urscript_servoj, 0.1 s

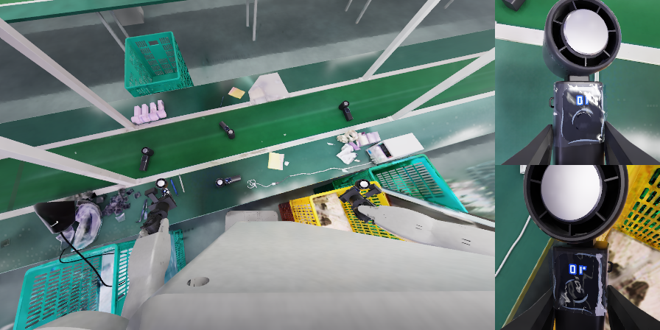R joints 35 -85 30 117 -114 36 -43, 260 -505 176, 46 -40 -79, -74 -66 -9, 40. L joints -49 11 21 -117 34 29 -13, 247 477 167, 62 30 -73, 44 -90 0, 40. Torso joints -110. Base. Camera 162 58 918, 33 -1 -94, 0 -100 1
servoj([0.6152, -1.4797, 0.5221, 2.0456, -1.9965, 0.6222, -0.7430]) # right
rq_move(141) # right
servoj([-0.8479, 0.1926, 0.3688, -2.0371, 0.5898, 0.4984, -0.2287]) # left
rq_move(142) # left
set_torso([-0.110])
set_base([0.000, 0.000, 0.0000])

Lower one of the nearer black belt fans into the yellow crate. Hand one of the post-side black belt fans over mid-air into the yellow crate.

servoj([0.6297, -1.4985, 0.5315, 2.0420, -2.0109, 0.6436, -0.7573]) # right
rq_move(255) # right
rq_move(255) # left
set_base([0.000, 0.000, 0.0007])
